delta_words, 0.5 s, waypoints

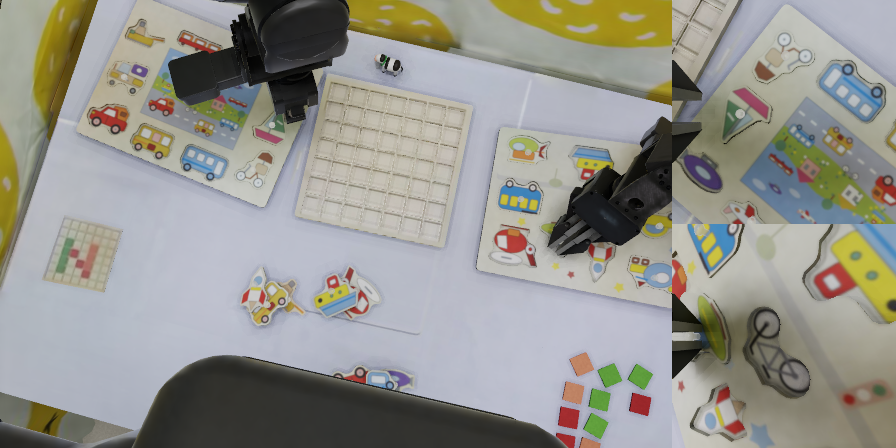R 315 793 102, -30 90 -33, 75 0 -67, 7. L -61 748 281, -4 100 -2, -28 1 96, 17. Camera 821, 0 99 16, 100 0 0

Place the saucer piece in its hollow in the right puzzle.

R right 1 up 3 near 1 tipaway 0 open 10 L tipaway 0 open 1
